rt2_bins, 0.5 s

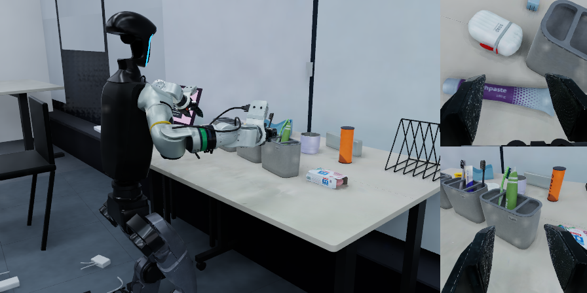R 276 -286 174, 88 46 -15, 46 -89 -2, 45. L 365 240 134, 72 23 -66, 37 -92 8, 53. Camera -510 -1138 450, 56 78 -27, 81 -59 -1

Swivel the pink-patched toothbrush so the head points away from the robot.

0 128 128 128 128 128 128 114 111 179 107 121 160 157 99
